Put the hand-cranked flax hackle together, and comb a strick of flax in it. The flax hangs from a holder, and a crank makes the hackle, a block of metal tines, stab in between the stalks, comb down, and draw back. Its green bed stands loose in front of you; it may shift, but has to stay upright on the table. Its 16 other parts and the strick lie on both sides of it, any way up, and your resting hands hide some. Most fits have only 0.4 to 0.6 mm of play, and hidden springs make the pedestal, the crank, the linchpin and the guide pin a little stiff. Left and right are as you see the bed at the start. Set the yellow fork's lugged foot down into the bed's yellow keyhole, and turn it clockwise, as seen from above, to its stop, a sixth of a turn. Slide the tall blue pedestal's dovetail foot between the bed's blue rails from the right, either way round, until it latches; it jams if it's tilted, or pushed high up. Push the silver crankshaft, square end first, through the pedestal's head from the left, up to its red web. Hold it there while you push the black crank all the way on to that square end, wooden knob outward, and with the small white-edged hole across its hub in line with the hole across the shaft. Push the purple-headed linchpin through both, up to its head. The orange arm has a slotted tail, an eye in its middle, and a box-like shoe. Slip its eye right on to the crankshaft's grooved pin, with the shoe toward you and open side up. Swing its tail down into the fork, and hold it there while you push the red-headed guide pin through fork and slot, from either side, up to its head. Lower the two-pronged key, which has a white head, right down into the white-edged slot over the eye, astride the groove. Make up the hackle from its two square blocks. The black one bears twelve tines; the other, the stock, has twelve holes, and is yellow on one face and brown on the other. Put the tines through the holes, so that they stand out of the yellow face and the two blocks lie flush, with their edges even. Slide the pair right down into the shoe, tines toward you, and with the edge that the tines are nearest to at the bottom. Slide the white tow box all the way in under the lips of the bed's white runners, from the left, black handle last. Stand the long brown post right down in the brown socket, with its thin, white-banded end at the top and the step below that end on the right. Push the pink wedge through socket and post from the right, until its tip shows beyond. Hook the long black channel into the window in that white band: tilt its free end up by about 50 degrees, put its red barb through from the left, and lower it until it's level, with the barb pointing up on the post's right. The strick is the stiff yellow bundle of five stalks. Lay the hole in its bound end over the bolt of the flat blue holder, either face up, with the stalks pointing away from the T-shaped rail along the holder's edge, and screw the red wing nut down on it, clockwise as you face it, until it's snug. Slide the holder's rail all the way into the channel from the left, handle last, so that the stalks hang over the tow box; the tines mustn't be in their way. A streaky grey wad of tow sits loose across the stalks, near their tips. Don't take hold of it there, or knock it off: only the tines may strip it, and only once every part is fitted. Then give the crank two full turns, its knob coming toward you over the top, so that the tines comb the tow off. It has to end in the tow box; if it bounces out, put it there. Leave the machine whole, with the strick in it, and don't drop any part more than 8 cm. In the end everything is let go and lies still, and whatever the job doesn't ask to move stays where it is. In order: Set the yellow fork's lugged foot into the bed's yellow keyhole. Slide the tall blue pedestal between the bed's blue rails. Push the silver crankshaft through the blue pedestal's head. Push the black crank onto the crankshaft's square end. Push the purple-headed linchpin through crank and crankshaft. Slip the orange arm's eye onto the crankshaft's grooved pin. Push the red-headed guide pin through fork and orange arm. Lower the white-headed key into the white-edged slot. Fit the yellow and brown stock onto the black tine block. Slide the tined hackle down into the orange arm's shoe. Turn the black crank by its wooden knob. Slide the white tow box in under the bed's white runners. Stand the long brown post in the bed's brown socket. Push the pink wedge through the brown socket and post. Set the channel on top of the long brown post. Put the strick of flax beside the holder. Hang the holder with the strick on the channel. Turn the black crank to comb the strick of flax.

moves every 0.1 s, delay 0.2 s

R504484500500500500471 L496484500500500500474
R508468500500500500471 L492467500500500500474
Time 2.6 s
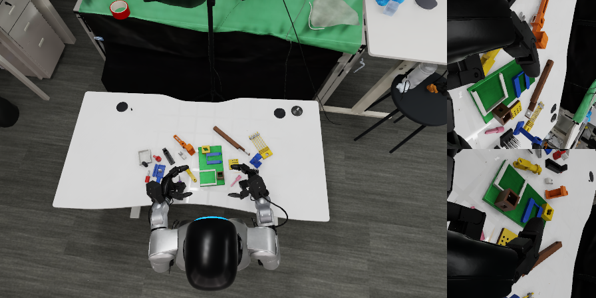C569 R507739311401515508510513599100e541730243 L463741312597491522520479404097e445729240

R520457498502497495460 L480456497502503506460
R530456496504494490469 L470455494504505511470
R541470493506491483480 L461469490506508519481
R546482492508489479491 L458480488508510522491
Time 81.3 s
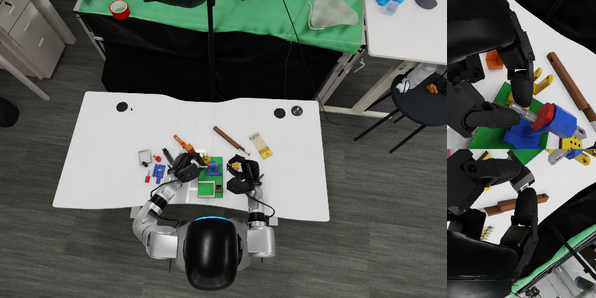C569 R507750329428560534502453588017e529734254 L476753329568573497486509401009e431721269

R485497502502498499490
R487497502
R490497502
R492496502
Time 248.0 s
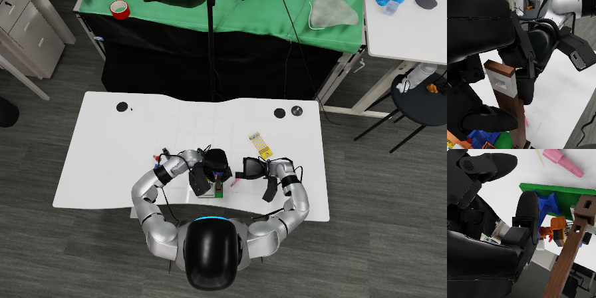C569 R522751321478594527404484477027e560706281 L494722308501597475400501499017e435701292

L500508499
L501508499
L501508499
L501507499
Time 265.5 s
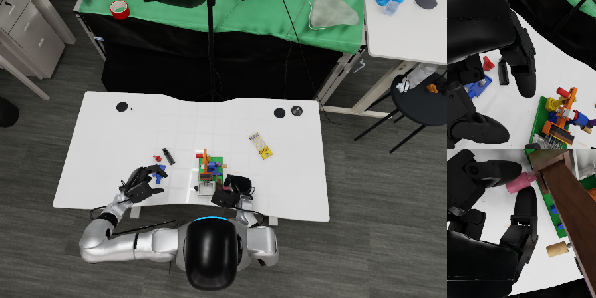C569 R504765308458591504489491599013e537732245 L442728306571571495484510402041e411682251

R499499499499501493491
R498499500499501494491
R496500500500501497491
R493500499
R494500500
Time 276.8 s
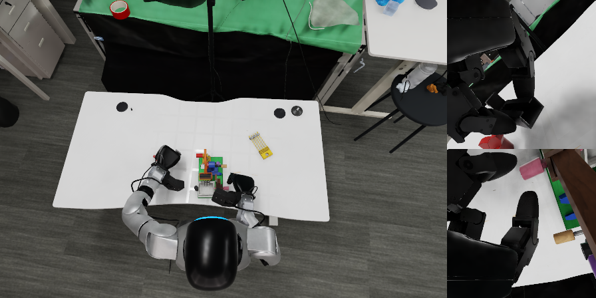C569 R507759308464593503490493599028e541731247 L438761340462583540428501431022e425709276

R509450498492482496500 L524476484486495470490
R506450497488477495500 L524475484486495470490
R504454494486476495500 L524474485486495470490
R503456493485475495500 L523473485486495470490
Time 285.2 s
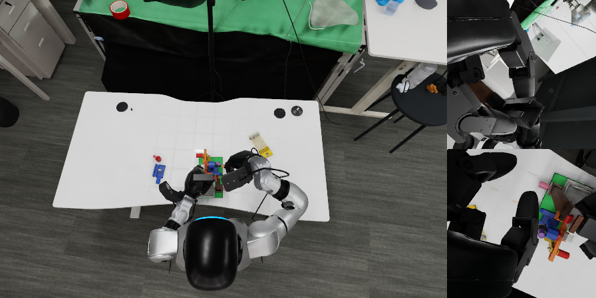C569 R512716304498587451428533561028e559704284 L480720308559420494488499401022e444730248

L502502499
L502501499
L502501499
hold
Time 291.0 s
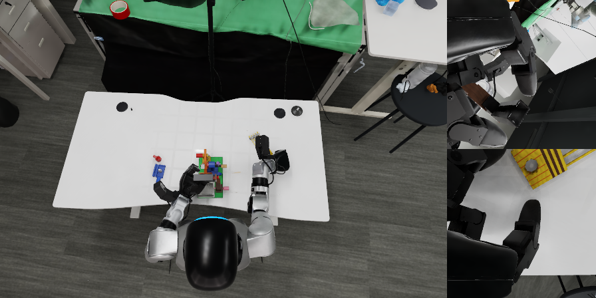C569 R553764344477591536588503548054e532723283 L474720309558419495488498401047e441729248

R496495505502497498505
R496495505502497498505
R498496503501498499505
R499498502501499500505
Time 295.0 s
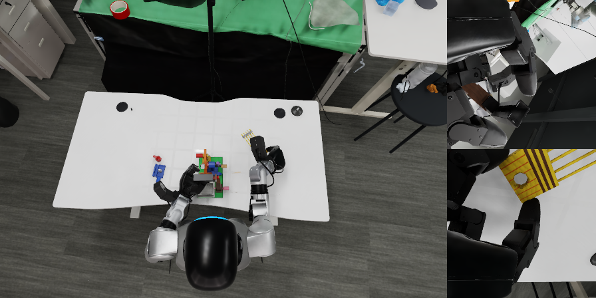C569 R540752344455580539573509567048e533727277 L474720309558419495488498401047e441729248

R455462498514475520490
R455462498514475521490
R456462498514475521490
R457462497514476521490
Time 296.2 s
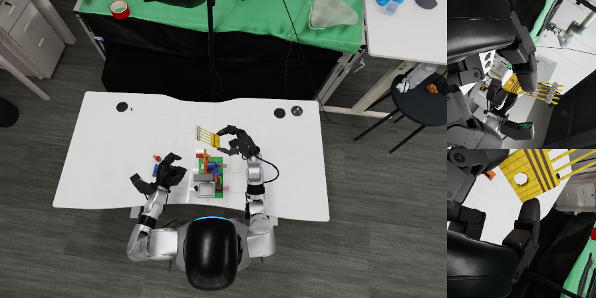C569 R493715343401514492491490599048e529725281 L459708320582443502507507400058e428722254

R486484499505491510490 L523499545503487518505
R494490499503496506490 L529497532501490513505
R499494499501499504490 L529495518500494507505
R500494499501499503490 L526493511500497504505
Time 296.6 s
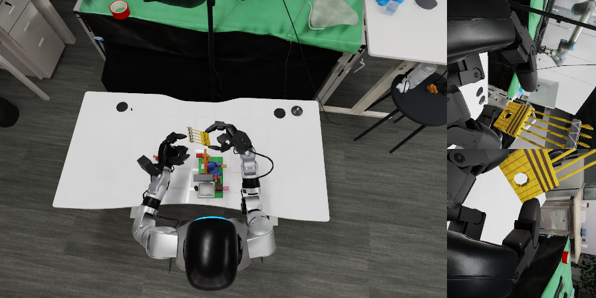C569 R487710343402505480480483596048e526723284 L467706336592462513519514403059e431722267

R500495499501499503490 L515494505500498502505
R500494499501499503490 L506495502
R500495500 L500496502
R500497500 L499496502
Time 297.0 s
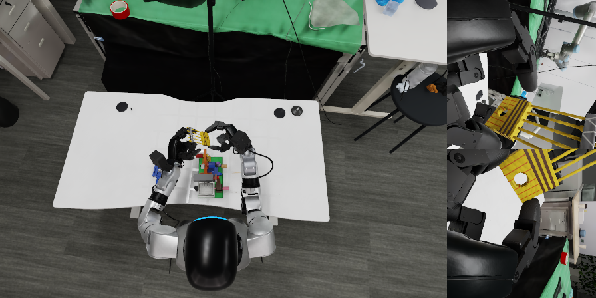C569 R487709343402504480479482596048e526723284 L474705339592465515521513403060e434722271

R499498500 L498497502
L498497502
L498497501
L498498501
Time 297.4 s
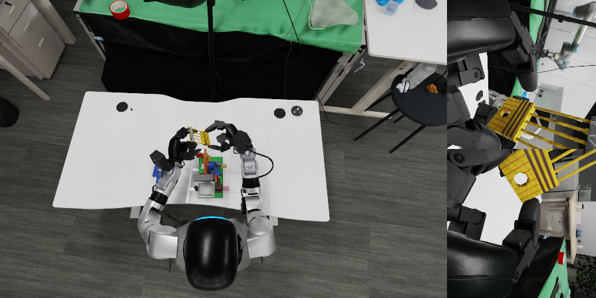C569 R487709343402503480479481596048e526723284 L474705339593465515521514403060e434722271

L498499501
hold
hold
hold
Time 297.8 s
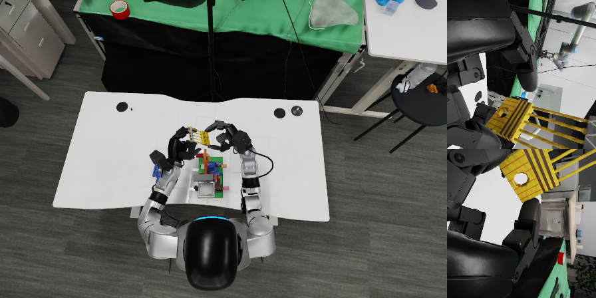C569 R487709343402503479479481596048e526723284 L474704339593466516522514403060e434722271

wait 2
L504498501501501500500
L508497501501502500500
L510497501501503500500
L509499501
L509500501
L509500500
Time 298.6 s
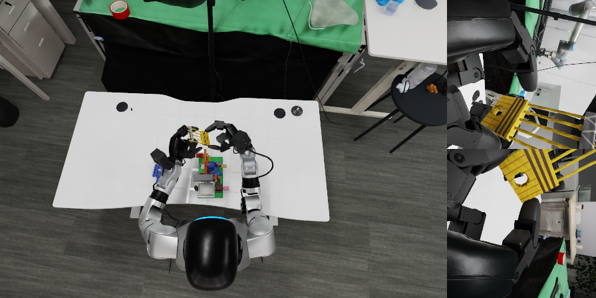C569 R487709343402503479479481596048e526723284 L476703340593465513520517403060e435722273

L510499500
L508499500
L506499499500501500460
L504500499500501500460
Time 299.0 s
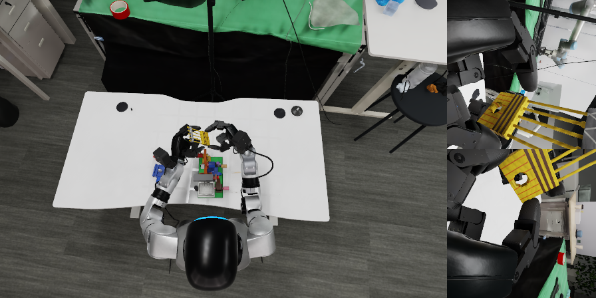C569 R487709343402503479479481596048e526723284 L478702340593466513520516403060e436722274

L503500499500501500460
L502500499500501499460
L502500499500501499460
L502500499500501500460
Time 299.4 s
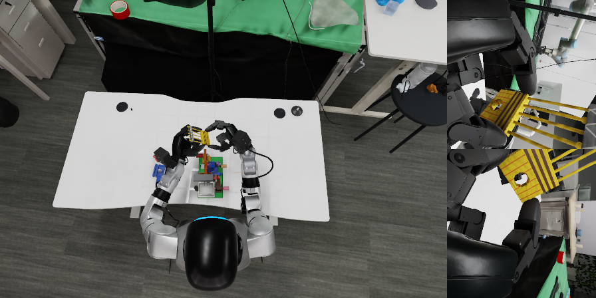C569 R487709343402503480480481596048e526723284 L478702340593466513519516403048e436722274

L502500499
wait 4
R500500500500500500521
R500500500500500500521
R500500500500500500518
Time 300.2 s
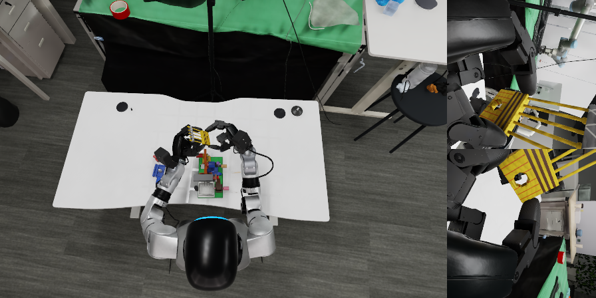C569 R487709343402503480480481596048e526723284 L479702340593466513519516403048e436722274

R501500501500501500512
R501500501500501500509 L498499501
R501500501500501500507 L498499501
R501500501500501500506 L498499501
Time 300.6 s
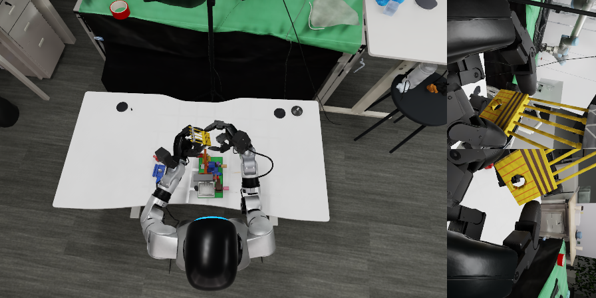C569 R486709342402503479479481596058e526723284 L480703340593466511517516403048e436722274

R501500501500501500505 L498500501
R501500500500500500505
R505500501
R509500502
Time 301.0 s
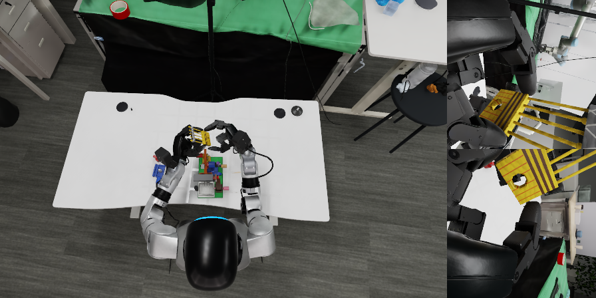C569 R486709342402503479479481596059e526723284 L479702340593466512518516403048e436722274

R511500502
R508499502
R507498502
R508499503
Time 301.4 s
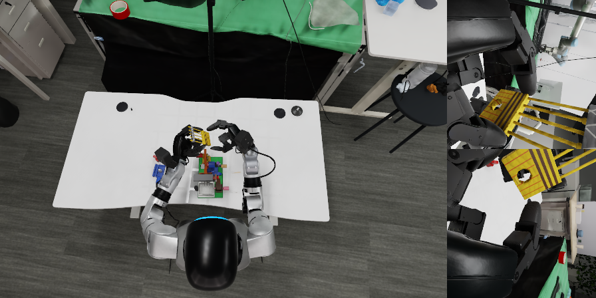C569 R489709343402503479479481596059e527723284 L479702340593466512518516403048e436722274

R510499503
R508499502
R505499501
R502499501
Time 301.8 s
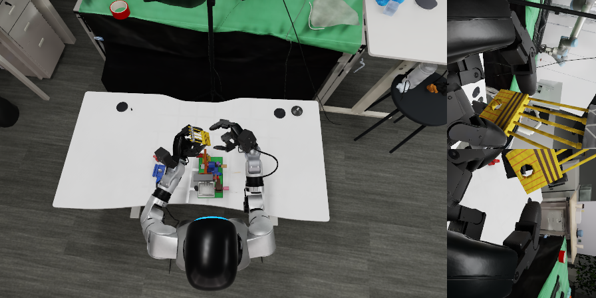C569 R492709344402503479479481596059e528723285 L479702340593466512518516403048e436722274

R502499501
R502499501
R502499501
hold
hold
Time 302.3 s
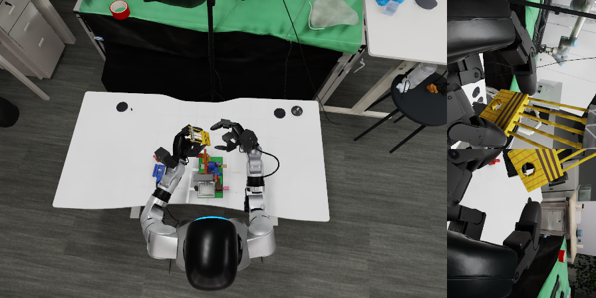C569 R492709344402503479479481596059e529723285 L479702340593466512518516403048e436722274

hold
hold
L492510498499500511490
L483520496499500522490
L479527494498500530490
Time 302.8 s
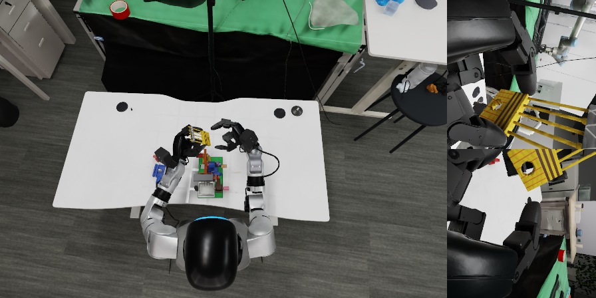C569 R493709344402503479479481596059e529722285 L478703340594468512518517403048e434720273

L481528493498501530490
L480529493497501531490
L479529494498501531490
L478529494498500531490
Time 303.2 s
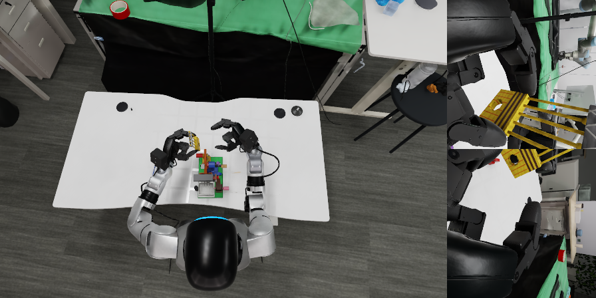C569 R493709344402503479479481596059e529722285 L470713338599505512511520403048e426715270

L478530495498500531490
L476530495497500531490
L476530495498499531490
L475529495498499532490
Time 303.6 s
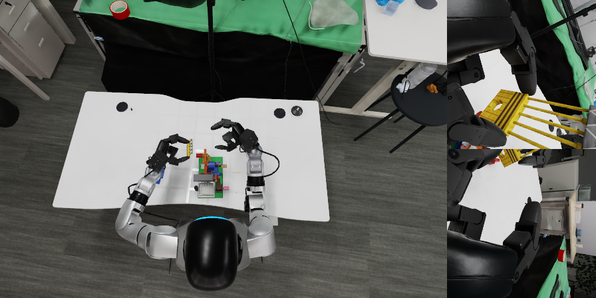C569 R493709344402503479479481596059e529722285 L462723335590542510502519402048e420709268

L475528496499499532490
L473529497498499532490
L473528497499499532490
L472528497499499533490
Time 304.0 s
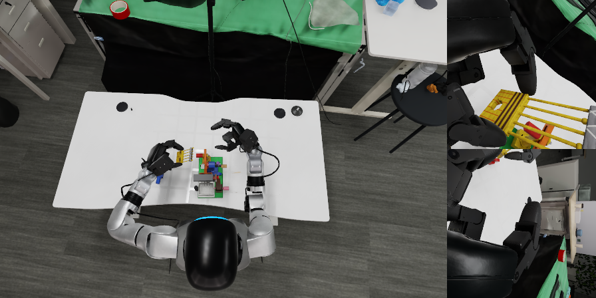C569 R493709344402503479479481596059e529722285 L454733332568573507494515401048e417704267

L472528497500498533490
L471528497500498533490
L470528497500498533490
L469527497499498534490
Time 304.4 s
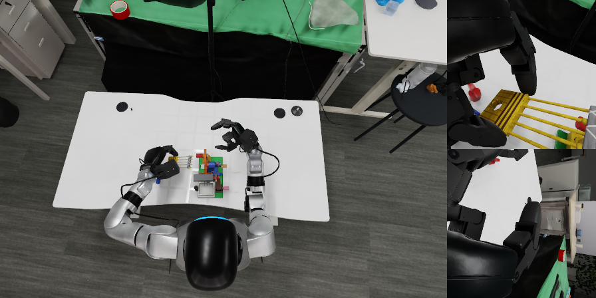C569 R493709344402503479479481596059e529722285 L447744330537593504488509401048e416702268

L469527497500498534490
L475523498500499527490
L479518499501499521490
L484515502501498513490
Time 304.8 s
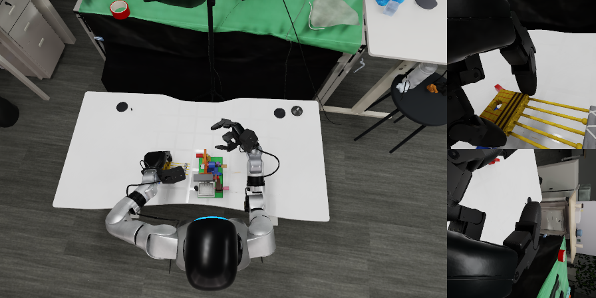C569 R493709344402503479479481596059e529722285 L439754328502600501484502401047e417703270

L488514503502498507490
L491508504502498504490
L492502503502499503490
L493500502
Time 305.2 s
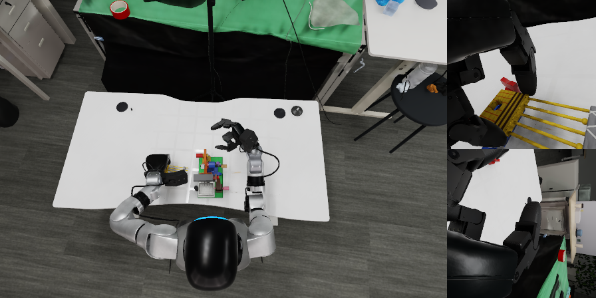C569 R493709344402503479479481596059e529722285 L437759328492600502485500401047e419705271

L494499502
L493498502501498502490
L494498502
L494498502
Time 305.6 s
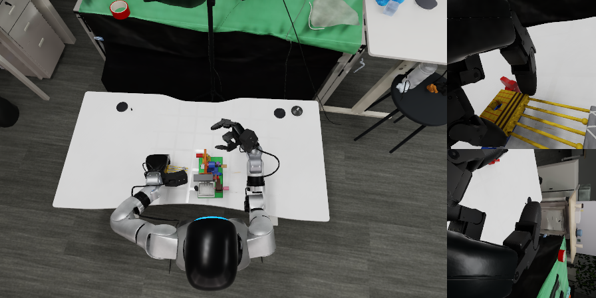C569 R493709344402503479479481596059e529722285 L437759328492600502484500401047e419705271

L496499502
L497499501e500503497
L498499501
hold
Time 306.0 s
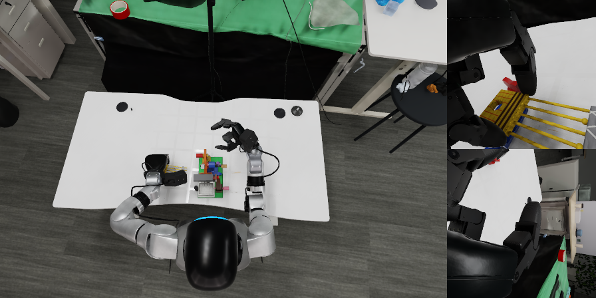C569 R493709344402503479479481596059e529722285 L435759328490600502486501401047e419705271

hold
hold
hold
hold
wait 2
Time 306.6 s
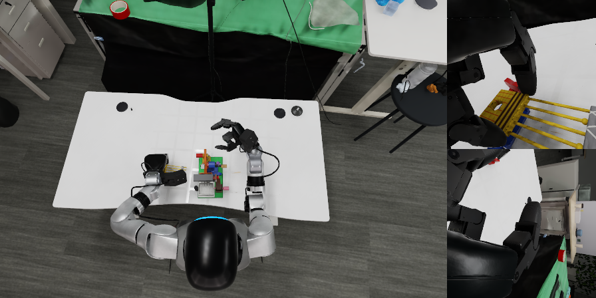C569 R493709344402503479479481596059e529722285 L435759328490600502486501401047e419706270

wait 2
L500503499
L500506500
L500507500
L499508500
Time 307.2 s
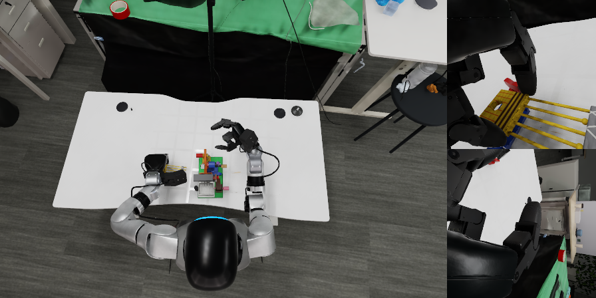C569 R493709344402503479479481596059e529722285 L435760328491600502486501401047e419706270

L499508499
L500509499
L499506499
L498504500
